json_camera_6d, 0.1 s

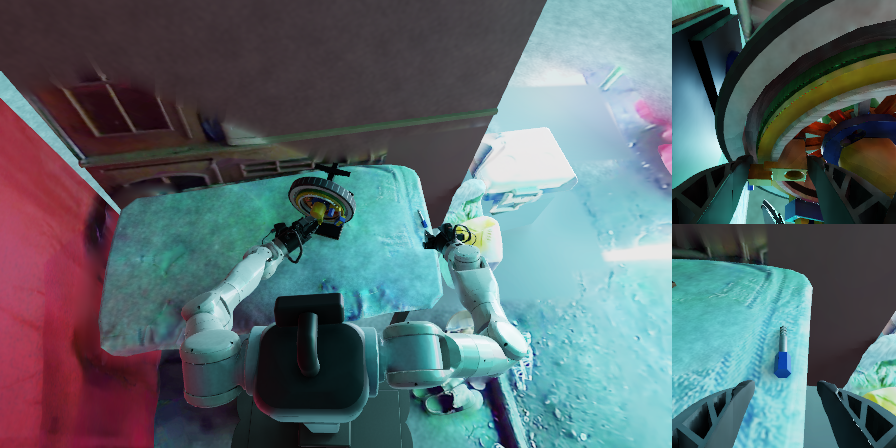R 349 28 1452, -21 -41 89, 97 -22 13, 51. L -64 -12 1424, 74 -59 32, -3 -51 -86, 42. Camera 1320, 0 -50 -86
{"right": {"position": [0.349, 0.028, 1.452], "rotation": [-0.140, -0.887, -0.440, 0.967, -0.218, 0.133], "gripper": 0.051}, "left": {"position": [-0.064, -0.012, 1.424], "rotation": [-0.668, -0.629, 0.398, -0.033, -0.509, -0.860], "gripper": 0.042}}

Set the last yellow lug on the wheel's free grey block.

{"right": {"position": [0.349, 0.028, 1.452], "rotation": [-0.139, -0.887, -0.439, 0.967, -0.218, 0.134], "gripper": 0.051}, "left": {"position": [-0.064, -0.013, 1.423], "rotation": [-0.668, -0.628, 0.398, -0.034, -0.509, -0.860], "gripper": 0.052}}
